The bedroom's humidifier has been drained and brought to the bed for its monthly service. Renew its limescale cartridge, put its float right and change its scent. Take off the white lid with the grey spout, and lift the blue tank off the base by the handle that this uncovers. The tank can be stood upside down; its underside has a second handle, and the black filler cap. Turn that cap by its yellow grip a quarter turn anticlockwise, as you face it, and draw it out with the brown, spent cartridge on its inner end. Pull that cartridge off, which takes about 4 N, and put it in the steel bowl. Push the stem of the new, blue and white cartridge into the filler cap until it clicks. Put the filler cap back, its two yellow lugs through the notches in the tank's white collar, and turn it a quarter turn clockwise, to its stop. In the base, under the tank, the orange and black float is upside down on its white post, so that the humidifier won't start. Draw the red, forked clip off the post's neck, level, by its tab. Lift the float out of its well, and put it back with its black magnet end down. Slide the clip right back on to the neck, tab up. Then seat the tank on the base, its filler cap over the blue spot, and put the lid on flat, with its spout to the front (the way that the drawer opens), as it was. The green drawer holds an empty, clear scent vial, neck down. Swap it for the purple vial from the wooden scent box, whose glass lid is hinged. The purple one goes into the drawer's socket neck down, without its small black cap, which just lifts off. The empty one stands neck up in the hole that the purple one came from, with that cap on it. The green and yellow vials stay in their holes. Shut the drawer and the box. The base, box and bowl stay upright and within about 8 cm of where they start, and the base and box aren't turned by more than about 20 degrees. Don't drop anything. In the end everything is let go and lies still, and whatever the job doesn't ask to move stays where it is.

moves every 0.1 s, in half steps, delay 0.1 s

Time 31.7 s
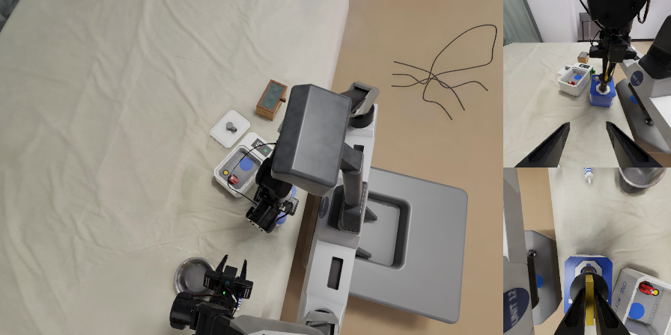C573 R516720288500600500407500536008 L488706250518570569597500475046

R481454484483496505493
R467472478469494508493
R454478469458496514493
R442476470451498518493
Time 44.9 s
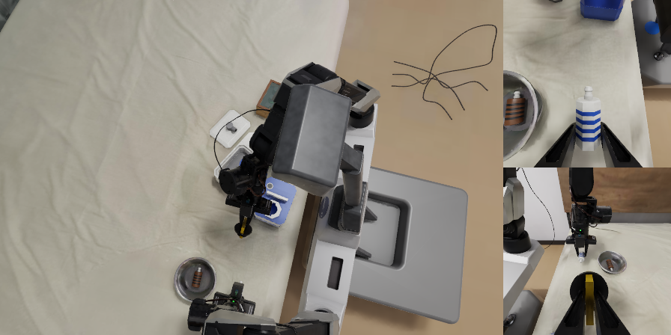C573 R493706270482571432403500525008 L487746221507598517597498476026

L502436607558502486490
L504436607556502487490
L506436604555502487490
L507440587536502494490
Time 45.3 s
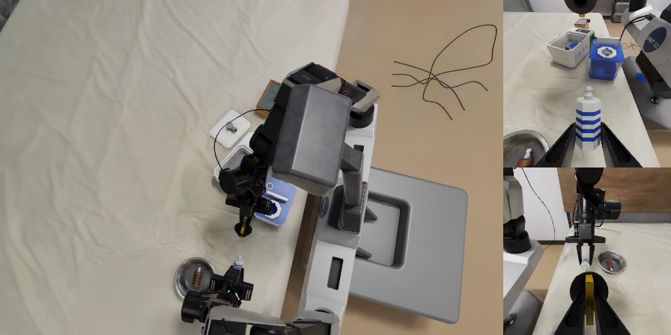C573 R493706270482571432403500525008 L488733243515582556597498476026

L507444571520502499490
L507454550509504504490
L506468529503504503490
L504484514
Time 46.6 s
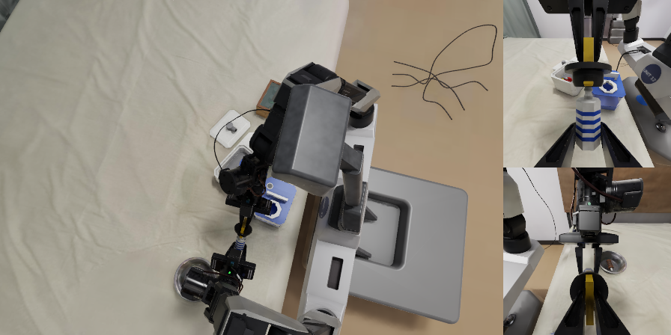C573 R493706270482571432403500525008 L490721260519571568597499475026

L504486514
L502486514
L502484514
L502482514
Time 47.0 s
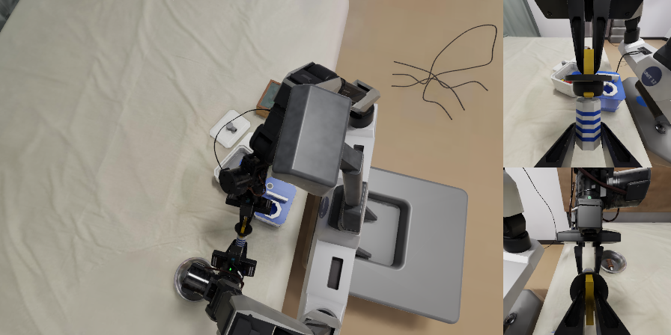C573 R493706271482571432403500526008 L491719261518572568597498476026

L504484514
L503490510
L503490510
L503490510
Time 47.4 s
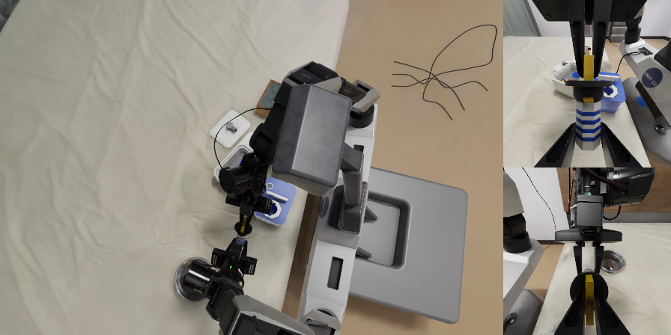C573 R493706271482571432403500526008 L491718262518572567597498476026

L503490510
L503490510
L502490508
L502490508
L503490510
L500502500
R499504498 L499512490502500499490
R499504498 L499516488503500497490
R499504498 L498516486
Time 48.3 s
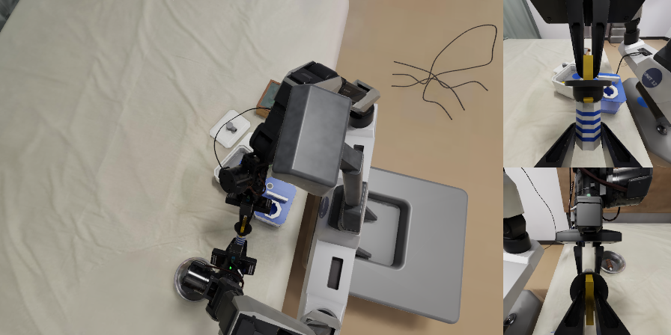C573 R493706271482571432403500526008 L490718262517571568597500475026

R502504501 L497514490
L500510492
L500508494
L500508494
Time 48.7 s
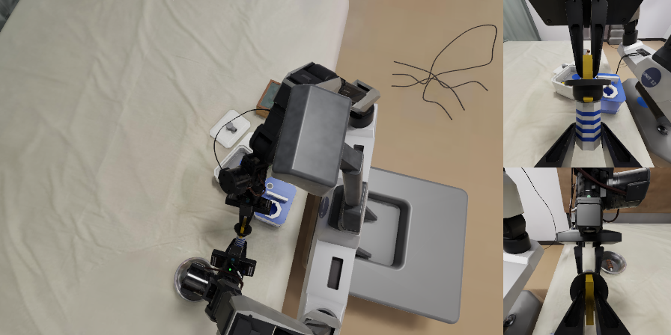C573 R493706271482571432403500525008 L490718262518570569597500474026

L500508494
L500508494
L500508494
L498506494
L498504494
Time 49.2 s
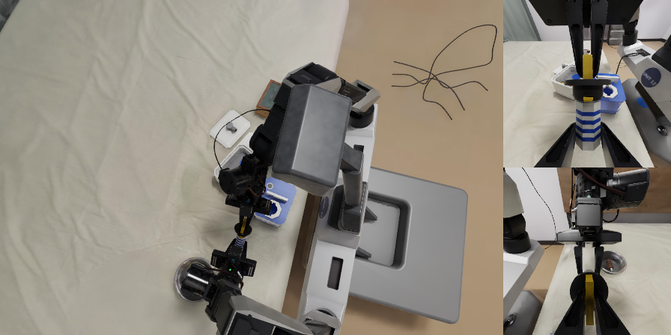C573 R493706270482571432403500525008 L490719262518569570597500474026

L499504496
hold
hold
hold
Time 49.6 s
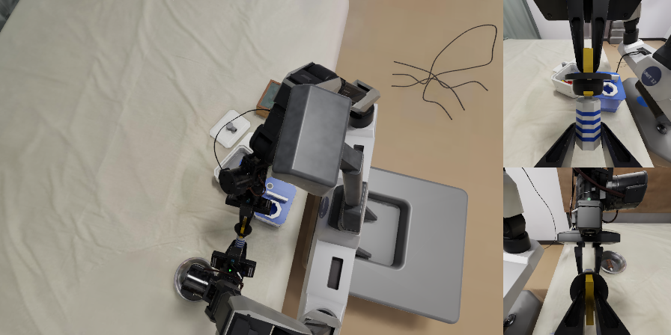C573 R493706271482571432403500526008 L490719261518570569597499475026

hold
L499502496
L497508490
L497510488
L497512490
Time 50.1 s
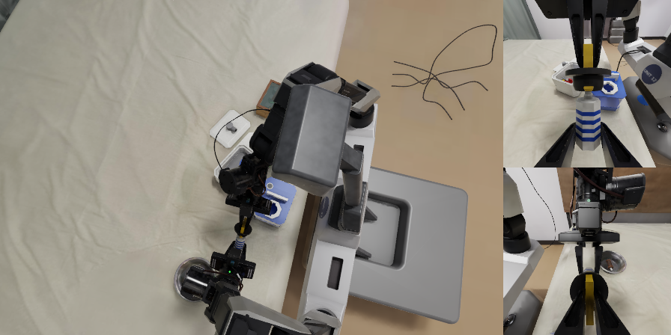C573 R493706271482571432403500526008 L490720260518570569597500475026

L500502500
L502492508
L503486512
L504484514
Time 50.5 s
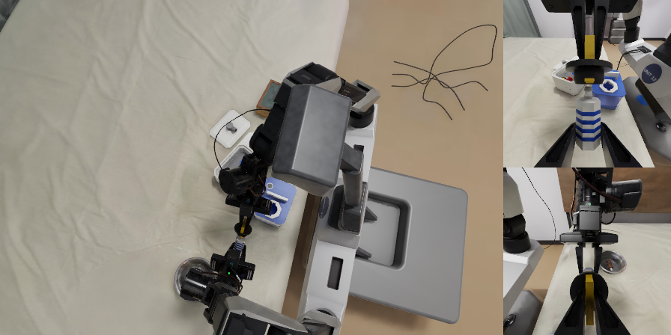C573 R493706271482571432403500526008 L490721259519571568597498476026

L502482516
L502482516
L502482516
L502482516
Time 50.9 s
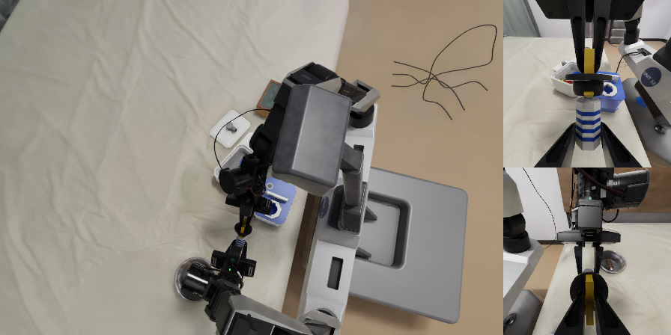C573 R493706271482571432403500526008 L491719261519571568597497476026

L502480516
L504482515
L503486512
L503488512505502503490
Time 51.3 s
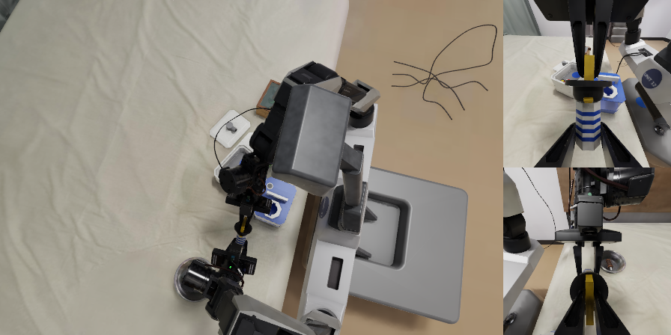C573 R493706271482571432403500526008 L491718262518572567597497477026

L501488512505502503490
R498504499 L503488512505504503490
R499504498 L503488510507504502490
R499502498 L503488510506504500490
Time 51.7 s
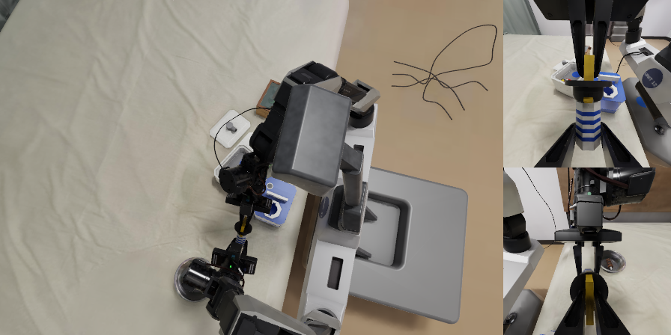C573 R493706271482571432403500526008 L491718262518573566597498477026

R499502496 L503488510506502500490
R498502499 L503488510506502500490
R498504499 L503488510506502500490
R499504498 L503488510506502500490
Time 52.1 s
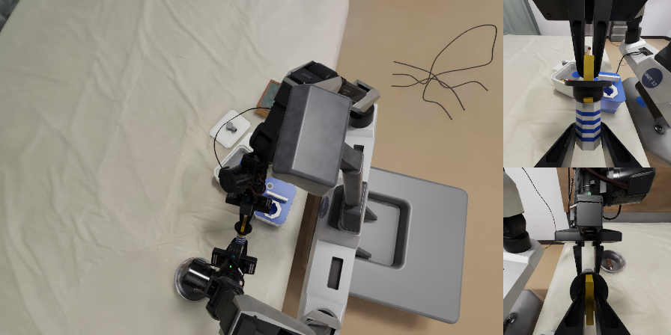C573 R493706271482571432403500526008 L491718262518573566597498476026

R499504496 L501498502
R499504496 L498506494
R499504498 L500508494
R500504500 L501508496
L499506496
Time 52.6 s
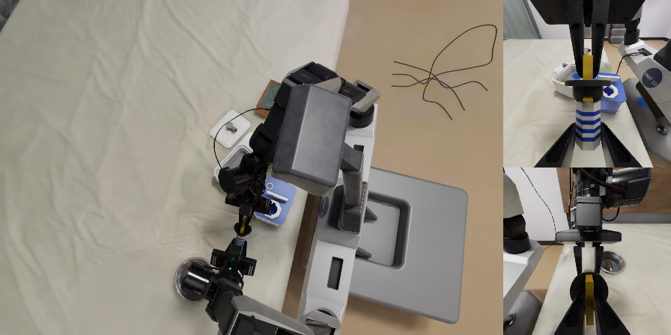C573 R493706271482571432403500526008 L490718262518571568597500476026

L499504496
L499504496
L499504498
L501504498
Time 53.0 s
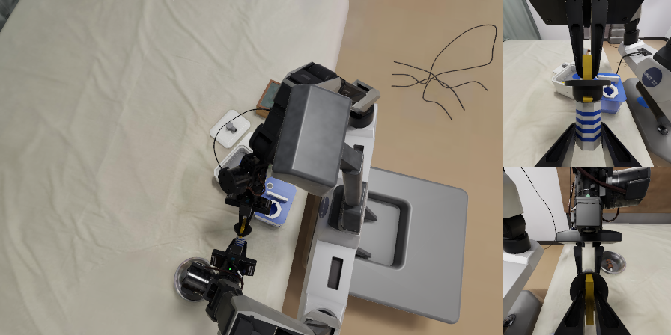C573 R493706271482571432403500526008 L490718262518570569597500475026

L501504498
L501504496
L499504496
L499502498
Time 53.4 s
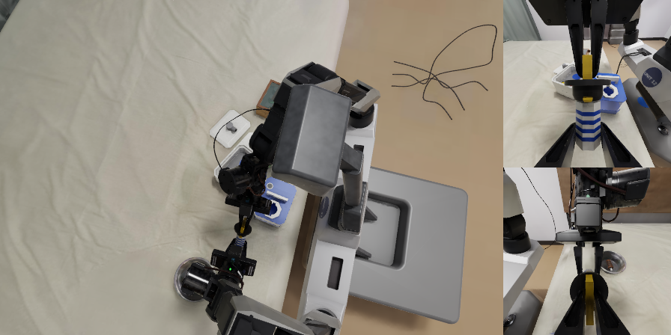C573 R493706271482571432403500526008 L490718262518570569597500475026

hold
hold
hold
L499502498500500500520
L499502498500500500520
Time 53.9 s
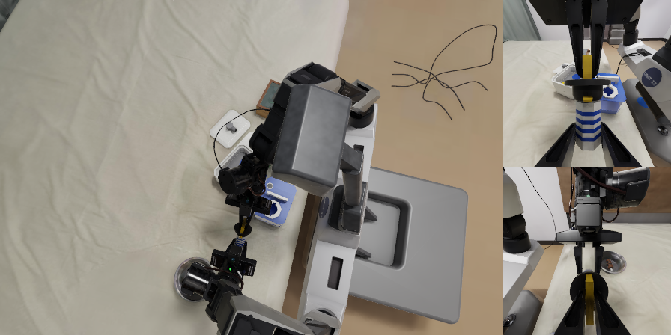C573 R493706271482571432403500526008 L490718262518570569597500475028

L500500500500500500514
hold
hold
hold
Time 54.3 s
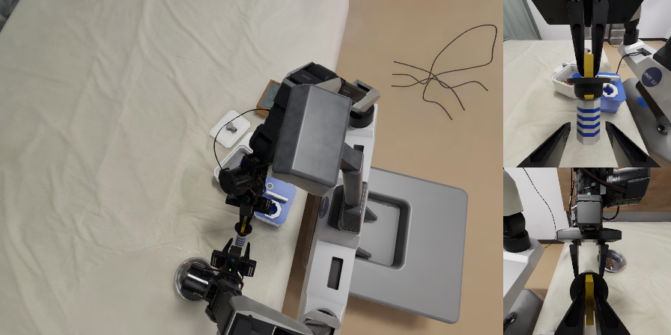C573 R493707271482572432403500526008 L490719261518570569597500475044

hold
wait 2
L496486493
L491472484501500502500
L484462471
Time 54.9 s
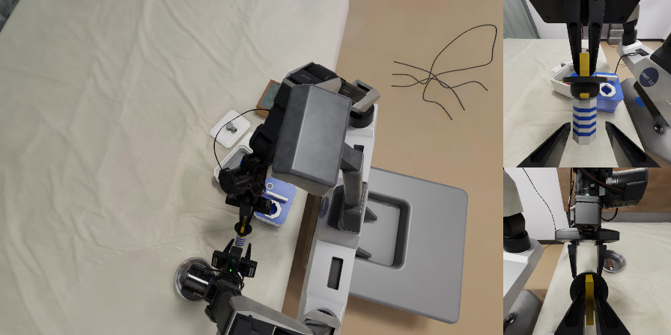C573 R493707271482571432403500526008 L491718260520570568597498474044

L482454464
R507492509502500499493 L485464469
R512484515505500496493 L488474478
R521486523515502494493 L493486489
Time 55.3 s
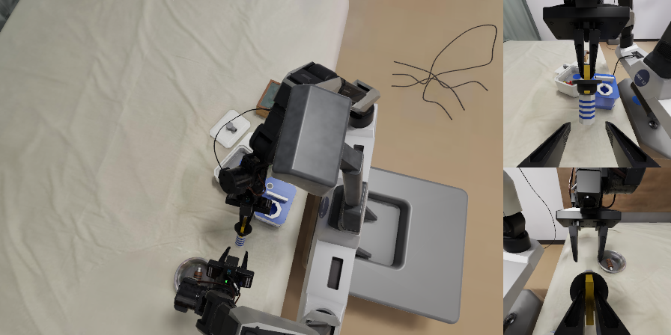C573 R494706272482572433403500525008 L489712255519570568597499474044

R525490524525506493493 L495494497
R545500529540508487493
R561512533552508484493
R570516535557506480493
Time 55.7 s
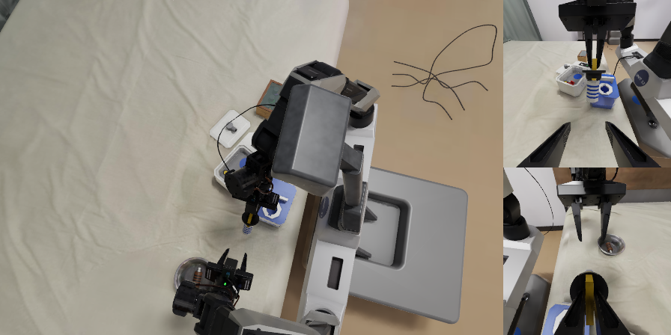C573 R500706279485586452405501531008 L488711254518570568597499475044

R572518534559506480493
R560516529551504482493
R552518523543504484493
R535534515530502490493
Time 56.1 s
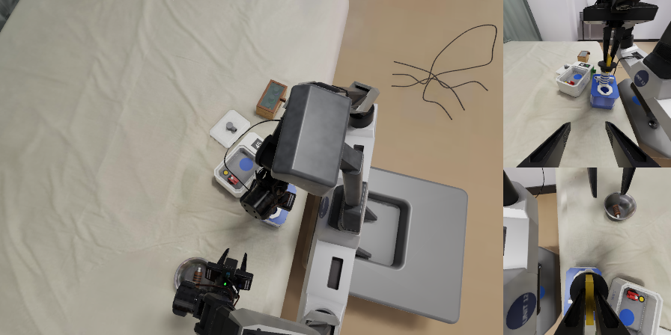C573 R512708287495599487407501537008 L488711254518570569597499475044

R527548509521500494493
R513544509512502497493
R504532507
R499514504
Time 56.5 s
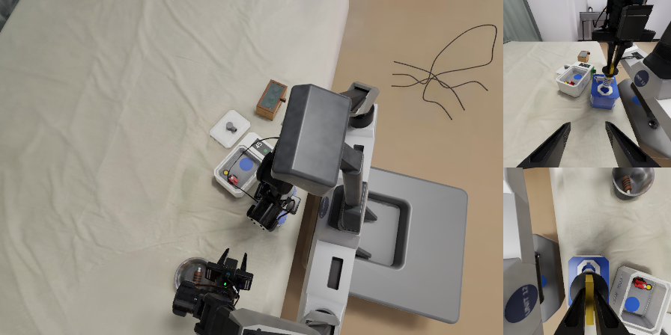C573 R516716288500600499407500538008 L488710254518570569597499475044

R497504505
R497498503
R497498503
R497500505
R497500505
hold
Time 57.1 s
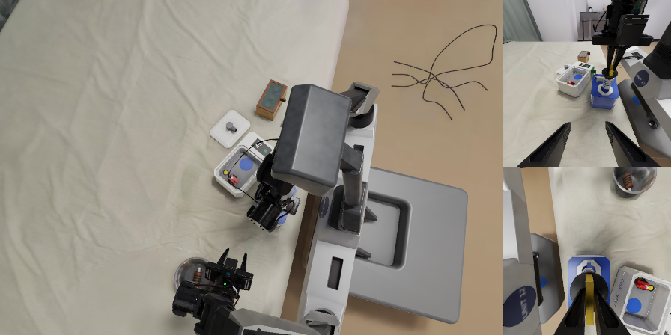C573 R516717288500600499408500538008 L488710254518570569597499475044

hold
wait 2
R501506502498500501493
R501512502
R501518502
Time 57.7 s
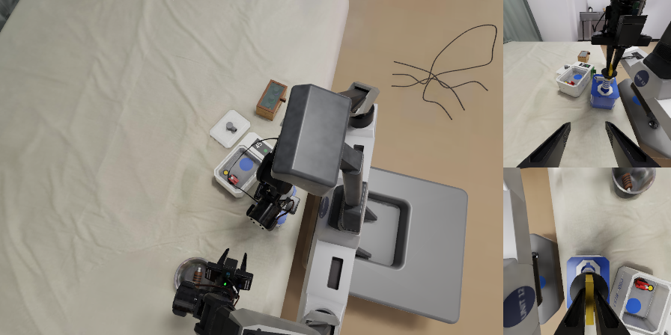C573 R515718289499600499408500538008 L488710254518570569597499475044

R499522502
R500536500
R501546498
R503548497
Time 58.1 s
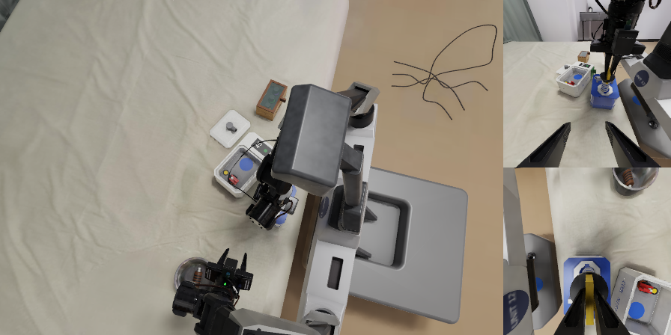C573 R515722289498600498408499538008 L488710254518570569597499475044

R504546499
R504536499
R504526501
R504516499
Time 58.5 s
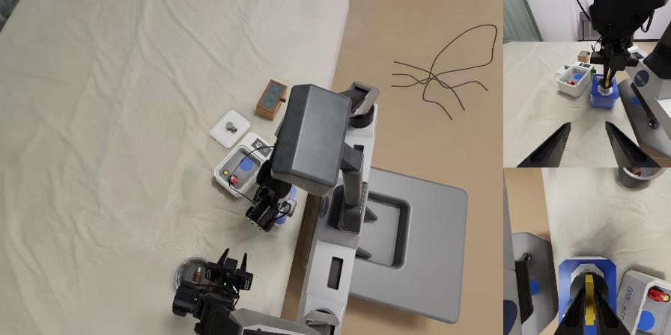C573 R515730288499600499408499538008 L488710254518570569597499475044

R502508499
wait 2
R499506498
R498510494
R499514498
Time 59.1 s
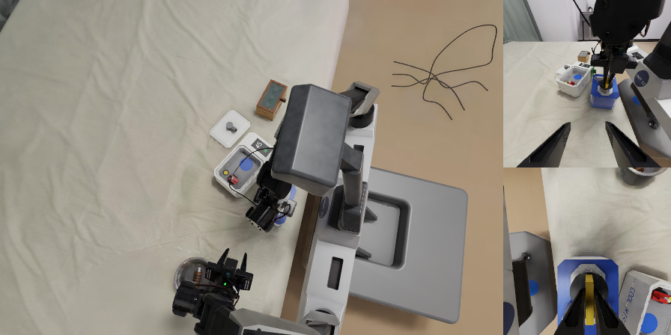C573 R515731288499600499408499538008 L488710254518570569597499475044

R502518499
R503518503501500498493
R502518501
R502518501
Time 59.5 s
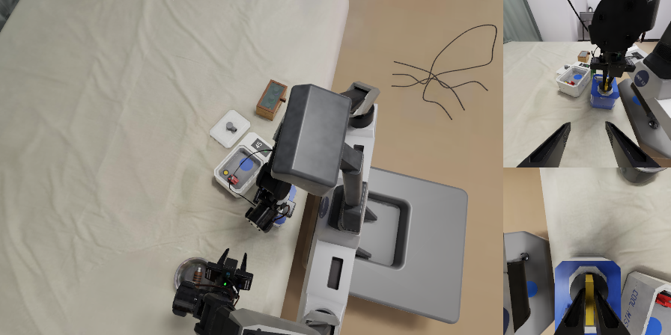C573 R515734288499600499408500538008 L488710254518570569597499475044

R502514499
R500514500
R500516500
R500514500
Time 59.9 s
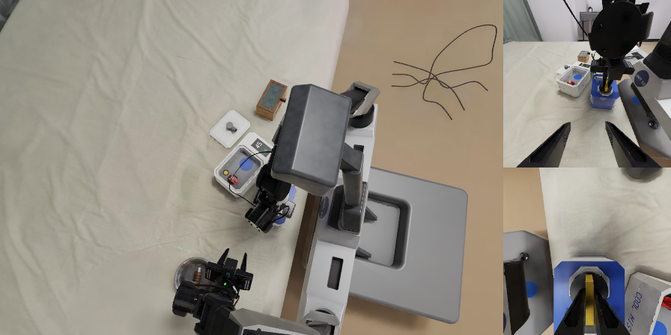C573 R515736288500600499408500538008 L488710254518570569597499475044

R500508500
R502504499
R502504499
R502506499
R502504499
R502504499
R500504500
R502506499501502502493
R503506497501504502493
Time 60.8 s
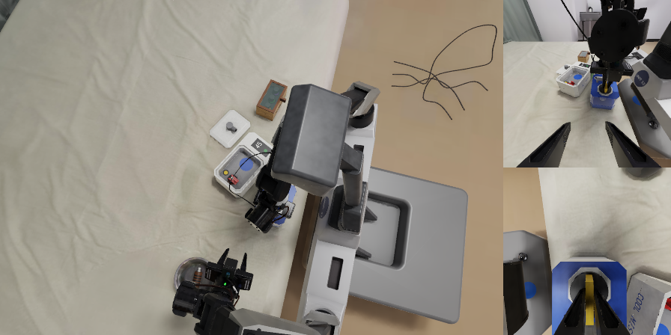C573 R515737288500600499408500538008 L488710254518570569597499475044

R503506497502528501493
R503506497502550499493
R503504497500572500493
R501504498500590500493
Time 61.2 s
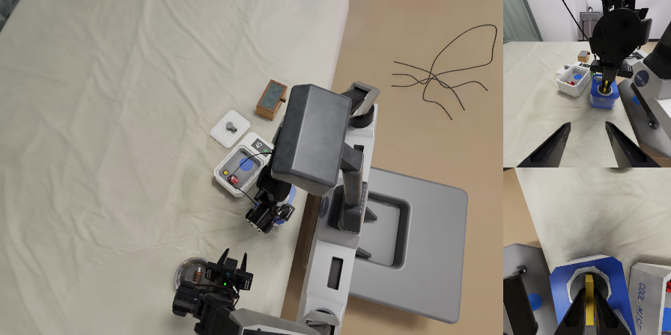C573 R515737288499600499422499562008 L488710254518570569597499475044

R501504498500598500493
R502504499500600500493
R502504499500592500493
R503504497500584500493
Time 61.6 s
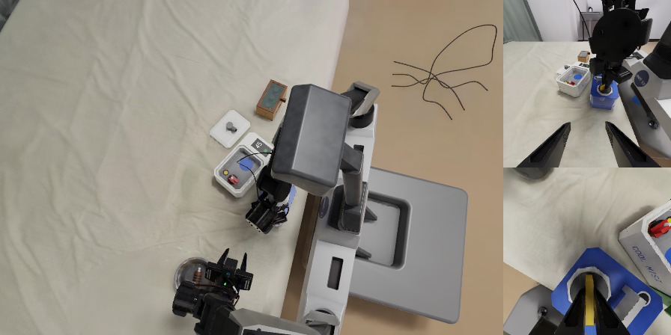C573 R515737288498600500482500598008 L488710254518570569597499475044

R503504497500566500493
R504504499499550498493
R506504498499542498494
R505504496499538498493
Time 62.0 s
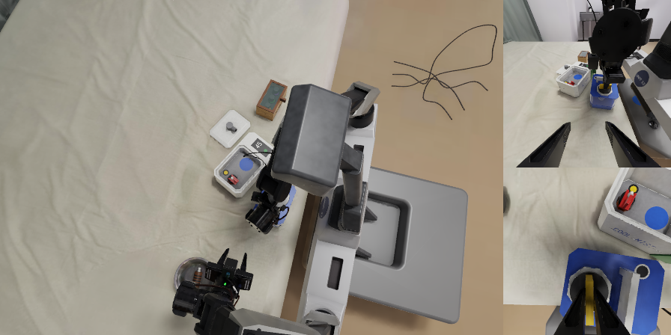C573 R515737288498600500528501596008 L488710254518570569597499475044

R505504496499528498494
R505504496501520498494
R505504496501510498494
R503504497
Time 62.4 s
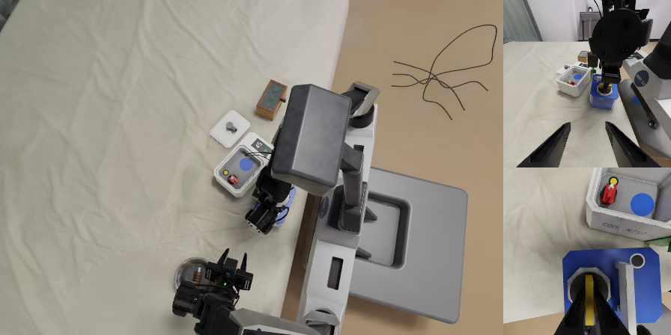C573 R515737288498600500545501590008 L488710254518570569597499475044

R504504499
R504504499
R505504496
R505504496
R504504499
R504504499
R504504499500502500516
R504504499500502500516
R504502499500500500512
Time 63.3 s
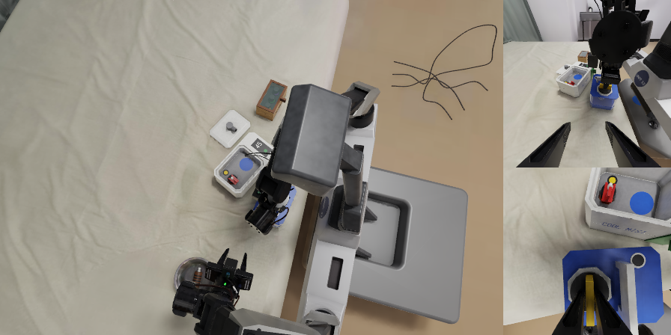C573 R515737288498600501546500589015 L488710254518570569597499475044

hold
hold
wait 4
R498478501
R494460502498498501500
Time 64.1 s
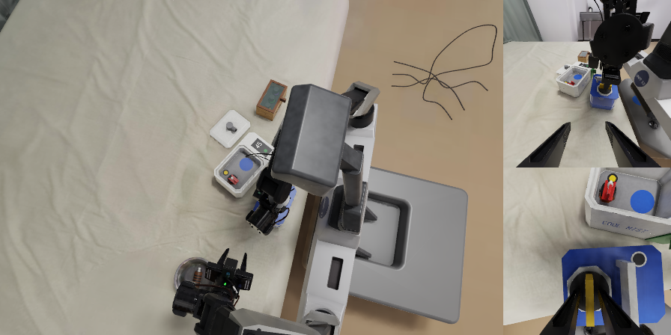C573 R515737288498600501546500589022 L488710254518570569597499475044

R480436510496502501500
R466418520497506503500
R439438542497512503500
R416466563497518503500
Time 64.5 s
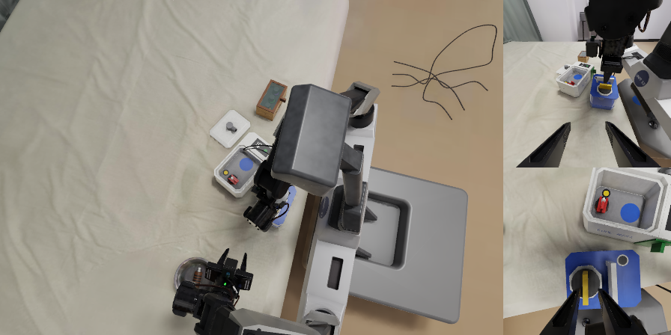C573 R515729290500600501546499589022 L488710254518570569597499475044

R399494584500524500500
R394508591502524499500
R397522586500524500500
R408534581500522500500
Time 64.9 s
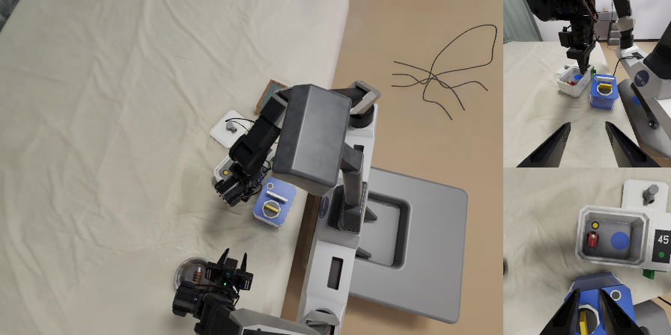C573 R496726304499600499557501582022 L488710254518570569597499475044

R439550556502516499500
R464562535502510499500
R486552516
R496534509
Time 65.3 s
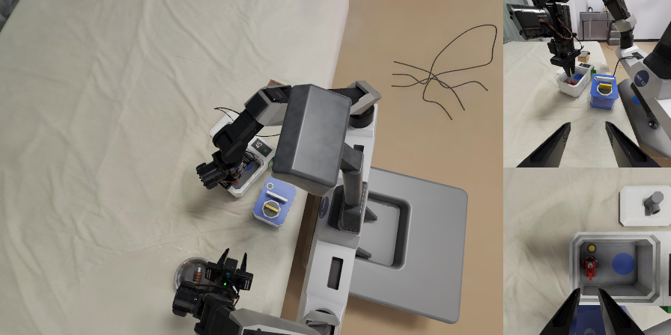C573 R485735313500600499565501576022 L488710254518570569597499475044

R496514507
R493500506
R493496506
R493496506
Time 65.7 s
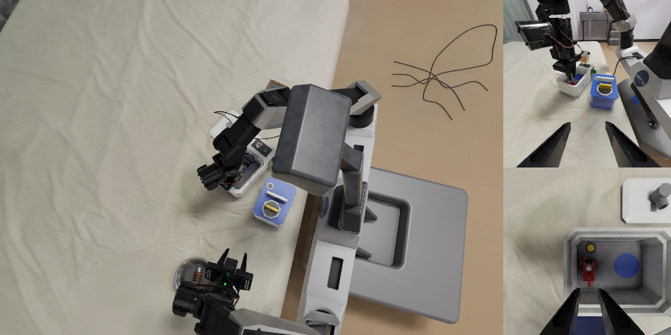C573 R486739313501600500565500576022 L488710254518570569597499475044

R493496506
R493494506
R495496504
R496496501
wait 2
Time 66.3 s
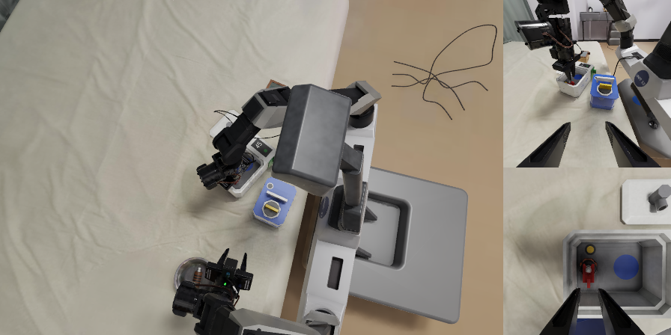C573 R485739314500600500565500576022 L488710254518570569597499475044

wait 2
R501514502
R501528504502500501500
R503538503
R504544501499500498500
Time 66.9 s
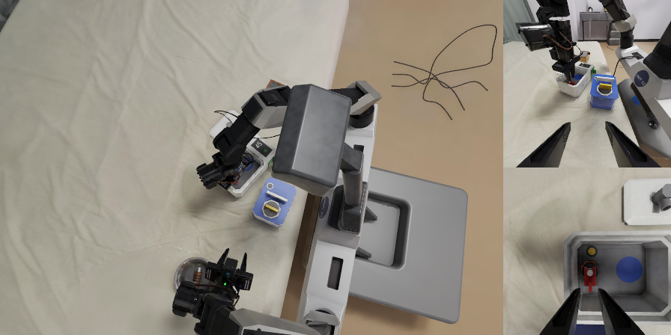C573 R484741314499600500565501576022 L488710254518570569597499475044

R504538501
R505528503
R504514501502500499489
R504506499500498500489
